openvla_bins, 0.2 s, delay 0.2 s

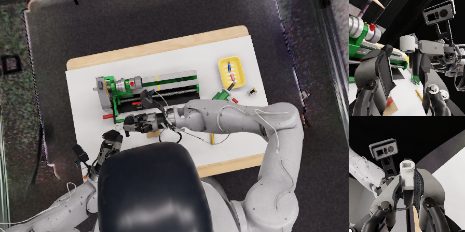R -169 35 1163, -99 15 1, -7 -51 86, 14. L -202 68 1173, 39 -91 -13, 58 36 -73, 30. Camera 1361, 0 -15 -99

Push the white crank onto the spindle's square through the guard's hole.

128 128 128 128 128 128 0 130 124 127 128 128 128 64
